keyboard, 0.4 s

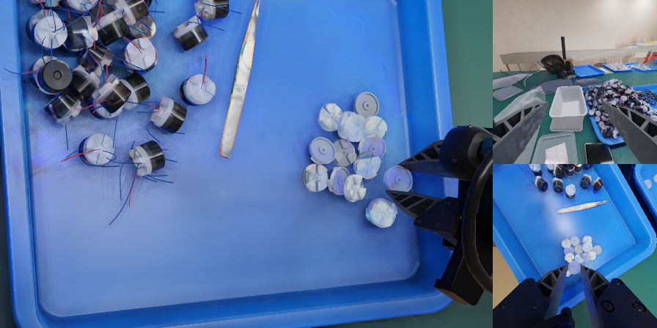R 440 670 64, -17 97 17, 45 -8 89, 19. L -9 529 203, 7 26 96, 100 2 -8, 83. Camera 726, 43 90 10, 90 -43 0

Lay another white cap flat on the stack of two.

R> d6 f6 s10 i6 j6 x13
